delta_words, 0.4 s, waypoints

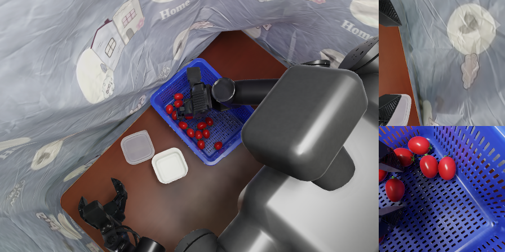R 2 1250 322, -15 99 0, 98 14 12, 57. L -298 1099 47, -44 58 69, 84 -1 54, 103. Camera 1273, 0 98 22, 100 0 0

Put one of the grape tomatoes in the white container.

R right 2 up 2 tipaway 0 close 38
